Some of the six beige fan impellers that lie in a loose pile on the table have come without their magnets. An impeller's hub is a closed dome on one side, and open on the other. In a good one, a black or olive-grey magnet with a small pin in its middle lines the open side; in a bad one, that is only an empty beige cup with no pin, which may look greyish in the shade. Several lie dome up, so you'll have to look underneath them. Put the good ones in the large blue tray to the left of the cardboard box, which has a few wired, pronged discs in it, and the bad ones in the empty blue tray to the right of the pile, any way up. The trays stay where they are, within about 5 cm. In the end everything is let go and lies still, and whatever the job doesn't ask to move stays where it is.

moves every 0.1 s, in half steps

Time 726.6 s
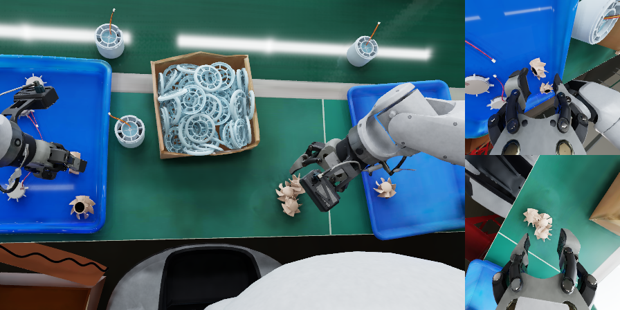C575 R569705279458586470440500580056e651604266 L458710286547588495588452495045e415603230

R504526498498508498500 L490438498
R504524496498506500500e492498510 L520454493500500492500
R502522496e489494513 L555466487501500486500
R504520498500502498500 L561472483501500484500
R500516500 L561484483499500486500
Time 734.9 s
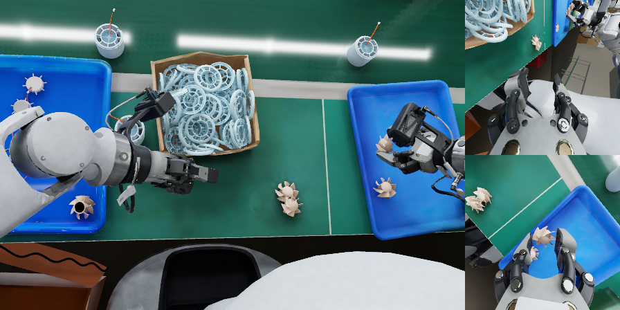C575 R612698299456585529557501582044e672592230 L517675277584554495554416498045e416607228

R543534516496506494490
R543538514496508494490
R522522505
R510524500
R506530500
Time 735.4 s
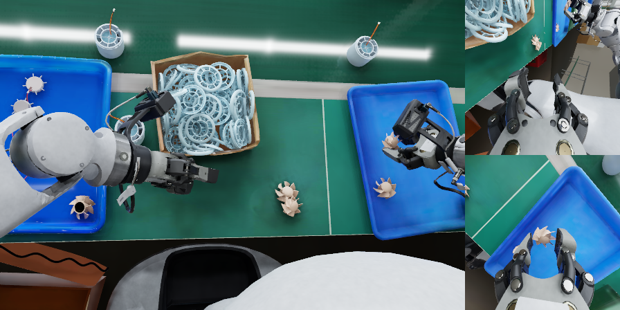C575 R619705302460586530560501580044e671594233 L517675277584554495554416498045e416607228

R508534498
R504526500498500498490e496518506
R504522500e496516502
R502518496
R502516496
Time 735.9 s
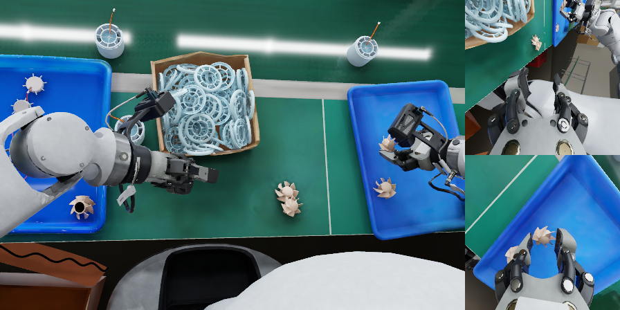C575 R620710302461587530561500579044e670597235 L517675277584554495554416498045e416607228

R500512500
R500512500
R502514498498502500490
R502512498
R500506498500500500514
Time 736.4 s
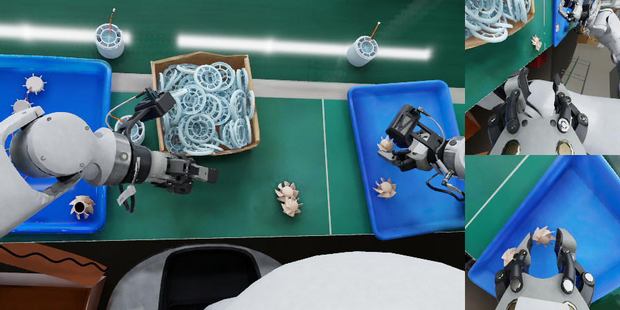C575 R621713302461587529561501579045e670598236 L517675277584554495554416498045e416607228

R498502500500500500514
R500502500500500500511
hold
hold
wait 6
R490466494500504500500
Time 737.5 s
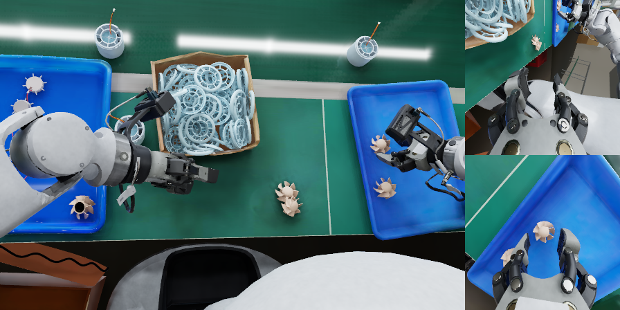C575 R620712302461587529562501579056e670598236 L517675277584554495554416498045e416607228

R483430489500506500500
R465428486502510502500
R455448480504514500500
R463474480500508500500
R459490474500508502500
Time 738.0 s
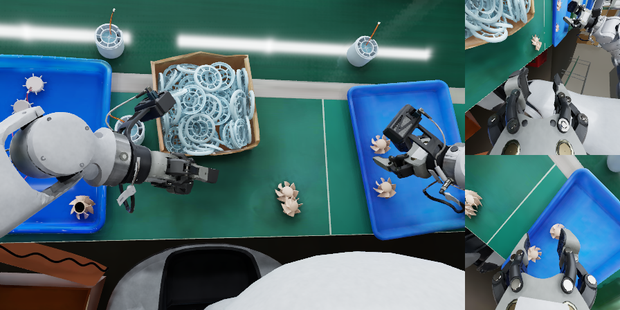C575 R612701297464587532567501574056e672593229 L517675277584554495554416498045e416607228

R449498470502512500500
R436502457498510502500
R432504457498510502500
R432506459498510502500
R430506455498510502500
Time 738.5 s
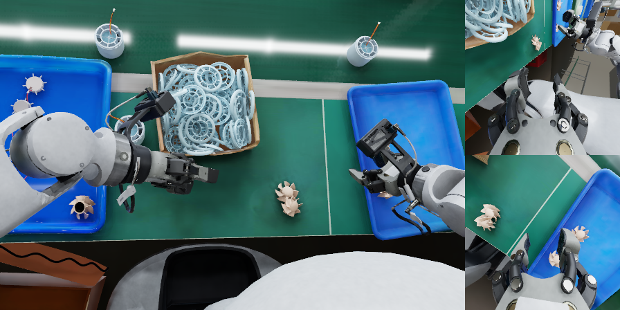C575 R598702289469587538577499564056e671597232 L517675277584554495554416498045e416607228

R430506457500510502500
R428506454498510504500
R428506454498510504500e481548519
R428504456498510502500e477556517
R428506452498510502500
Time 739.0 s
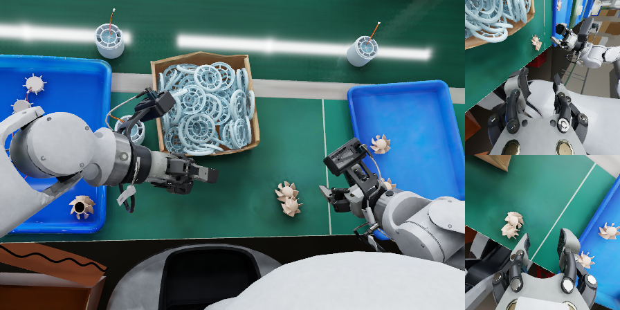C575 R583703280474587542584499555056e666607238 L517675277584554495554416498045e416607228

R432504457498508504500
R453502472498504504500
R461502478500504502500
R467502480500506500500
R463502476500504502500e480538495
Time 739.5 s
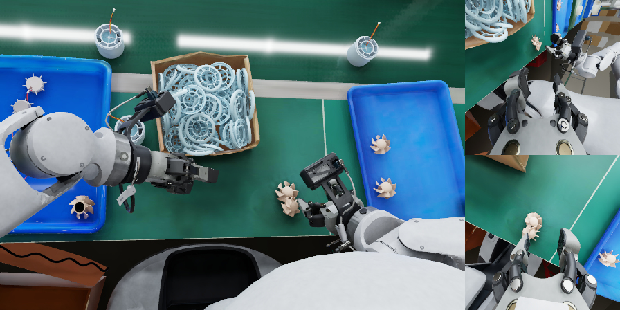C575 R572704274475586544587499550056e660617242 L517675277584554495554416498045e416607228

R471500483500504502500e485534489
R479502483
R483502489498504500500
R486500493
R486500491
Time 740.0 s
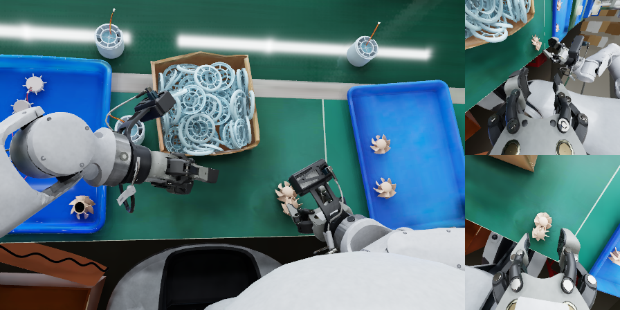C575 R567704271476587544588500548056e657623239 L517675277584554495554416498045e416607228

R490502492500502502500
R490502492
R492502494500504500500e493522472
R494500496e493520472
R496502494
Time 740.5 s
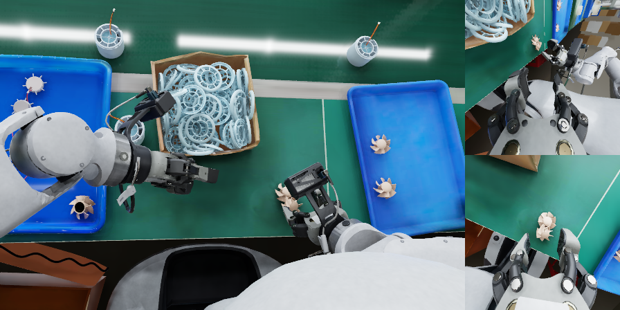C575 R566704270477586545589500546056e656627234 L517675277584554495554416498045e416607228

hold
hold
hold
R502516500
R504530500
R504524498
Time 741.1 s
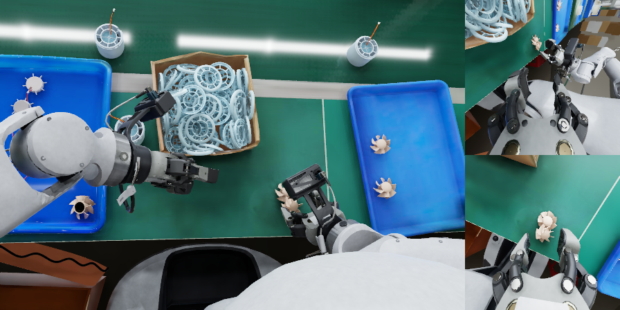C575 R566708270477586544589500546056e656629233 L517675277584554495554416498045e416607228

R502520498e495514474
R500522500e494516468
R504520496
R502516498
R500512500
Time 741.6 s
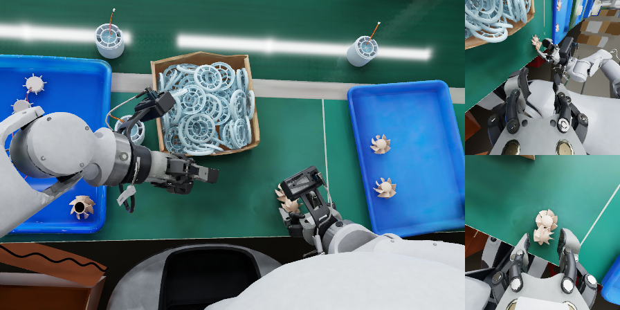C575 R566712270477586545589500546056e655631228 L517675277584554495554416498045e416607228

R500514498e493512476
R500510500e495512472
R500510496
R500510498
R500512500
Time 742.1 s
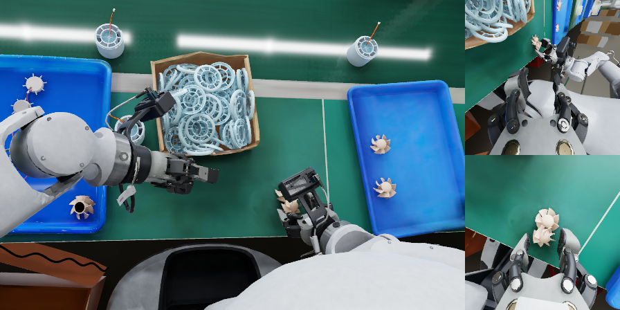C575 R566715270477587544589500546056e654633225 L517675277584554495554416498045e416607228

R500508500e495508480
R500504500500500500460e495508480
R500502498498500500460
R500502498500500500460
R502502500500500500460
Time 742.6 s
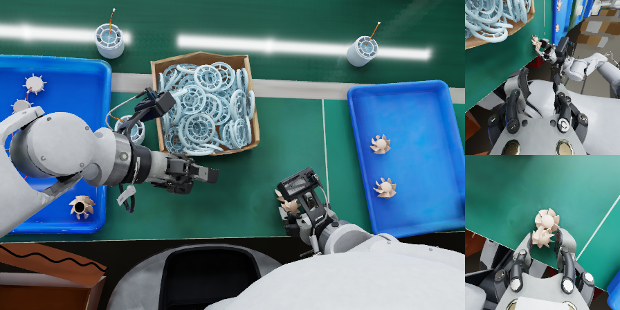C575 R566715270476586545589500546044e653634222 L517675277584554495554416498045e416607228

R502502498500500500460
hold
hold
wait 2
R500476500502494502490
R498450502504486504490
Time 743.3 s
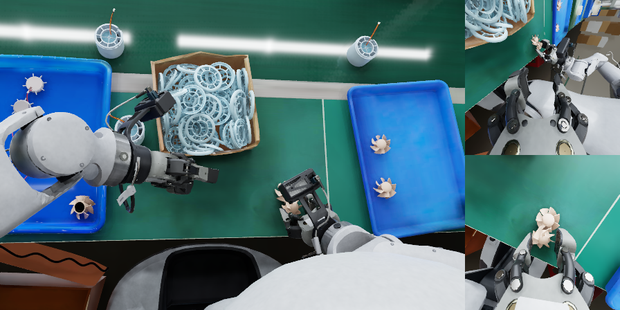C575 R566714269475586544588501548044e654633222 L517675277584554495554416498045e416607228

R490436508506480506490
R487438513508480508490e524470495
R483444515510476510490e522472493
R481450513510474510490
R477454515512472511490
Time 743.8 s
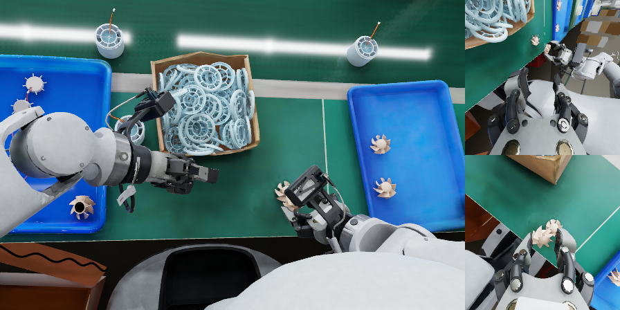C575 R562701270459581542575504566044e660625222 L517675277584554495554416498045e416607228

R473456523511468513490
R473458523511468513490
R475456527513470513490
R473456523511468513490
R473458525513468513490
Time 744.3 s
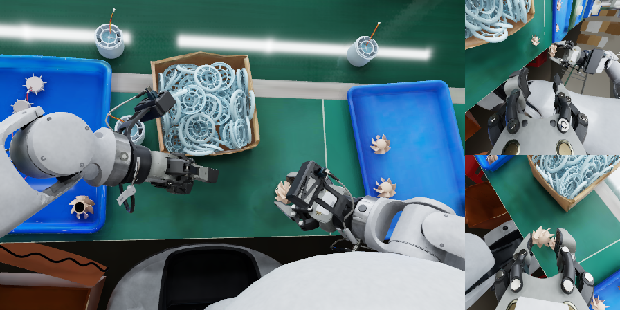C575 R553689274436570531549506587044e663620227 L517675277584554495554416498045e416607228

R473458527513470513490
R473458523511470513490
R473456525513470513490
R471456525513470513490
R483472519508482506490
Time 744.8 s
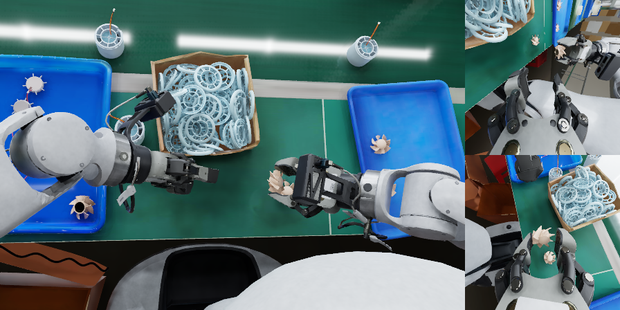C575 R546681276423561518524502597044e663619231 L517675277584554495554416498045e416607228

R493488516504496502490
R498496506e496506496
R498496502
R496498500
R496496500
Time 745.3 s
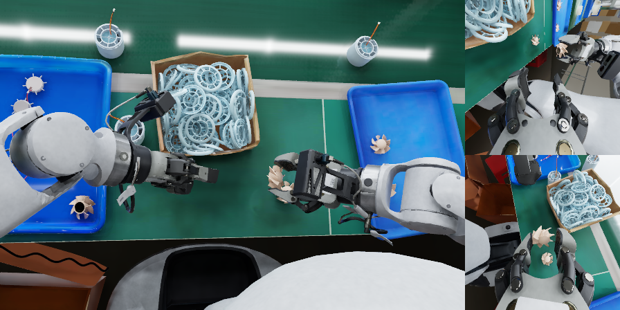C575 R546679278422560518522501597044e662620231 L517675277584554495554416498045e416607228

R498496500
R498496500
R498496500
R498496500
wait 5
R470506499499494488490
R442510497497488476490
R434496499499488484490
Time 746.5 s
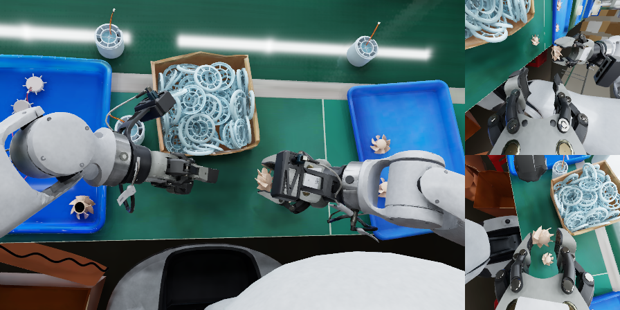C575 R542682277428569513518500598044e658625235 L517675277584554495554416498045e416607228

R432494499499486484490
R428504497497486478490
R432496499499488484490
R438490499499490488490
R442492501499492488490e426530536
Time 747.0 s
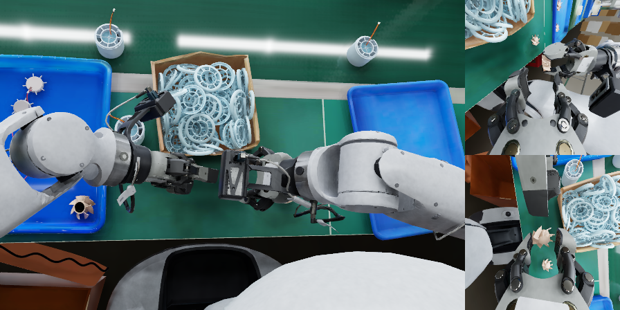C575 R527682277442581505508500600044e640636249 L517675277584554495554416498045e416607228

R456490500498494494490e449522520
R464484500
R472482503
R476484503
R480486501
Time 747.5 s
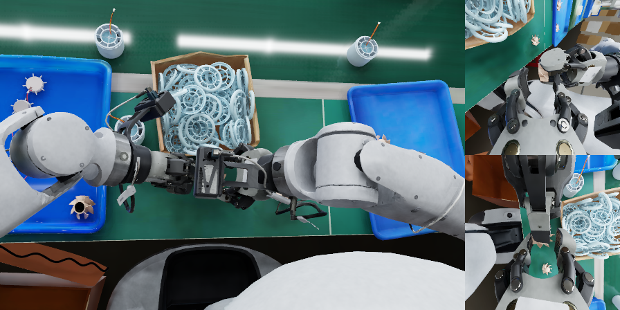C575 R520679277443582503506500600044e631639252 L517675277584554495554416498045e416607228

R482488501
R480488501
R486492501
R488494499
R488494499
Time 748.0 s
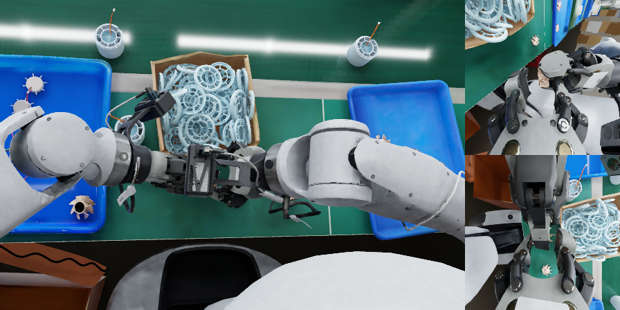C575 R516677277443582503506500600044e628639254 L517675277584554495554416498045e416607228

R488492501
R488492501
R488494501
R492496500e499492512 L500500500500500500460
Re504490510 L500500500500500500460
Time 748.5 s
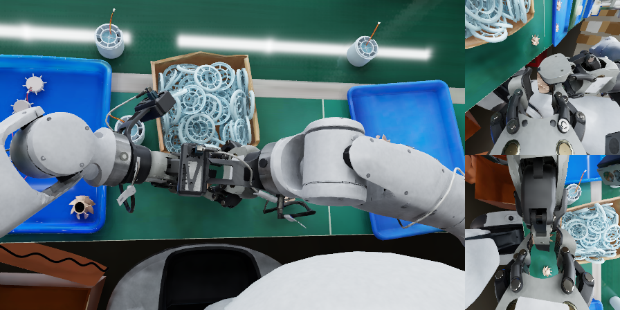C575 R514676277443582503506501600044e626639256 L517675277584554495554416498029e416607228

L500500500500500500468
L496502500500500502476
L496502500500500502477
L498502500500500502478
L498502500500500500478
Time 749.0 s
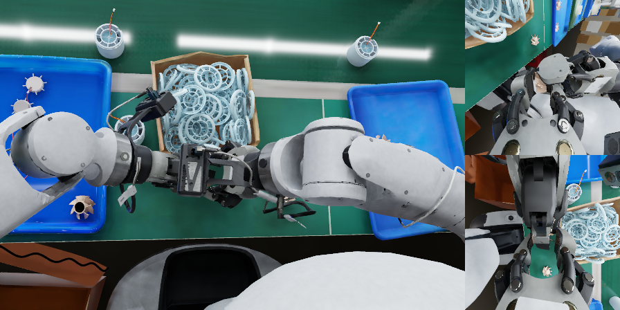C575 R514676277443582503506501600044e626638257 L517675277584554495554416498023e416607228

hold
hold
hold
hold
R500500500500500500515
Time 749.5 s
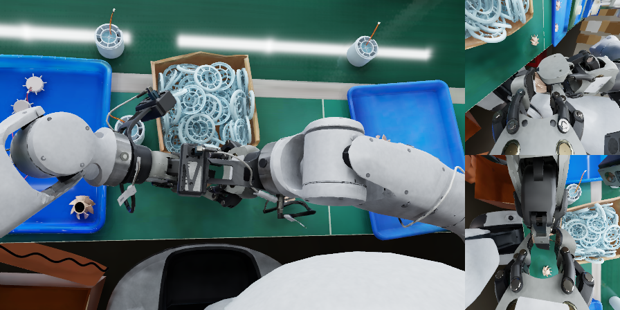C575 R514676277443582503506500600044e626638257 L517675277584554495554416497023e416607228

R500500500500500500515
R500500500500500500513
L502496498
L502496498
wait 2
R516508501 L474490507500500502490
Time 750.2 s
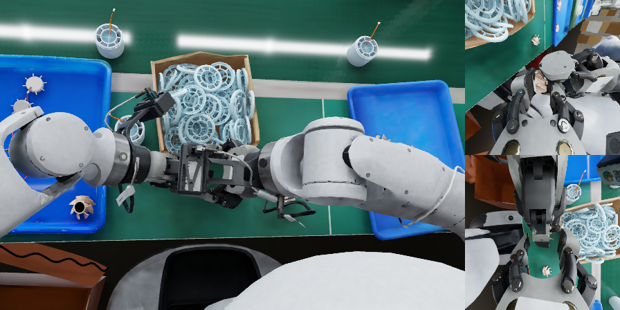C575 R514676277442582503506500600057e627638256 L516675277584554495554416498023e416606227

R530518499 L445484513500500506490
R534522498 L439484521502498508490
R532522496500500496500 L441498527504498510490
R532522496 L438514533503500514490
R532522494 L438520537503500516490
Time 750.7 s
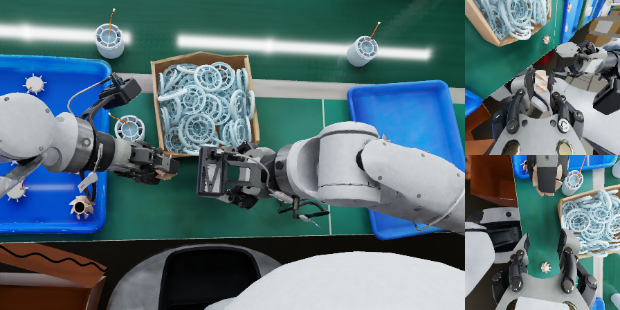C575 R522680277443582504506500600057e633637253 L501675282578562495562422498023e413600226

R534524494498500496500 L438520537503498516490
R534522496 L438520537501498516490
R534520496500500494500 L436522539501500518490
R536522496500500494500 L438520541503500516490
R534522496498500494500 L440520539503498516490
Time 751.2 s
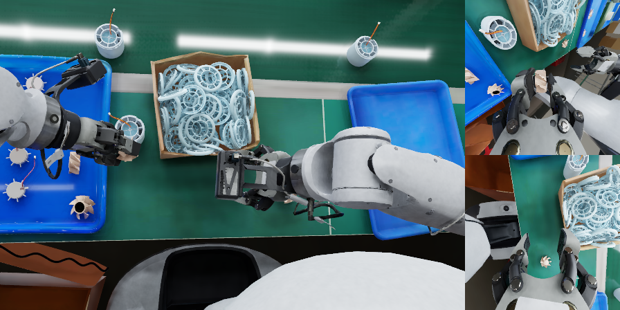C575 R530685277447584504507499600057e639635250 L484682290568573495573432497023e414600228

R534522496498500494500 L440520537503498516490
R534522494 L442522537503500516490
R534522494498498494500 L440524537501500516490e509520512
R536524496498500492500 L444522535501500514490e509522512
R536522496498500494500e517498481 L448530534501498512490
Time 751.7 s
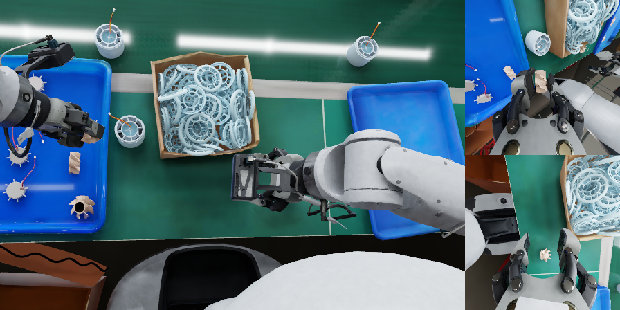C575 R539690277451587503506500600057e644633247 L469688298556583496583444497023e415603231

R538524496498500494500 L450540532501500514490
R532522496 L461534526501500512490
R544528496500500492500 L473536519502500508490
R560536497499500488500 L475544517502500506490
R562538495498500490500 L479548515500500506490
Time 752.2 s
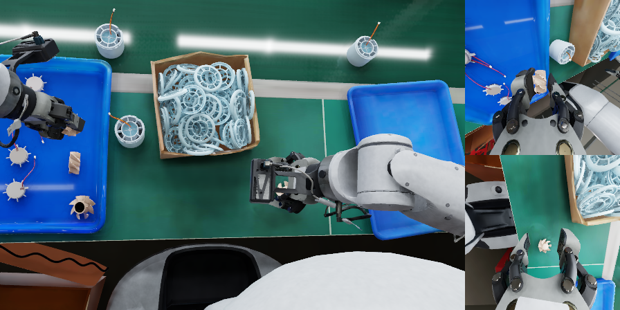C575 R550697277456590503506499600057e649630243 L459699303548587497587452496023e419607235

R542526496498500494500 L487530511
R536524494498500494500 L496528508
R534522496498500494500 L496530506
R534522494498500494500 L498532502
R526516495498500494500 L498526502502500502490
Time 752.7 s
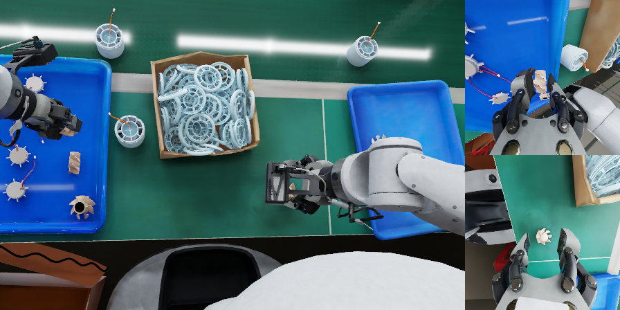C575 R559702276460592503507500600057e653628241 L457706304547588497588453496023e421611238

R522514495 L500522502
R518512497 L500516500
R514512497500500498500 L500514500
R512510495e500504490 L500512500
R510508494498500498500 L502512502
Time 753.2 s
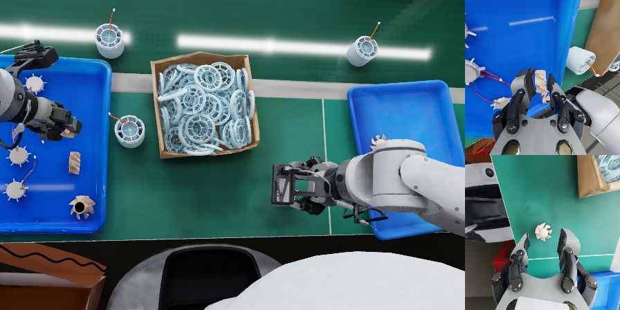C575 R562704276462592503507500600057e655627239 L457710305547588497588453496023e423613239

R512508497 L502512502
R512508497500500496500 L502512502
R508508496 L502508502
R502504496 L502504500500500500524
R500502496 L502500500500500500524
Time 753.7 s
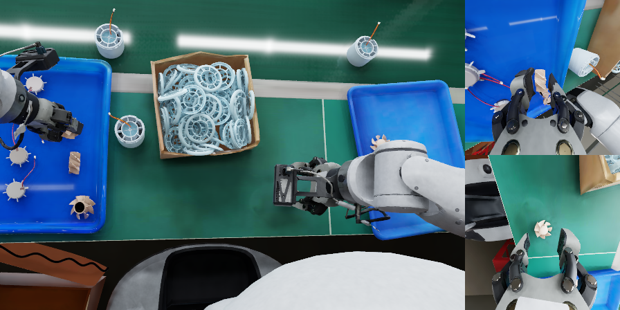C575 R564705276464593503507499600057e655627239 L457711305547588497588453496034e424614240

R500502496 L502500500500500500520
R500502496
R500502496
hold
hold
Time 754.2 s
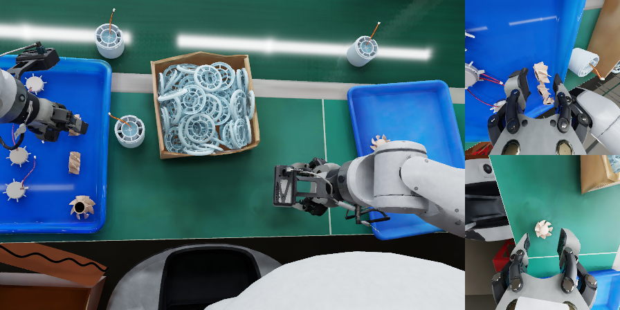C575 R564705276464593503507499600057e655627239 L457711305547588497588453496046e423613239

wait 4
R500514500 L494472494500500498500
R500526498498498500500 L489444487500500496500
R498526496 L482446491
R498522500 L509458476500500492500
R498520500 L536464460499500486500
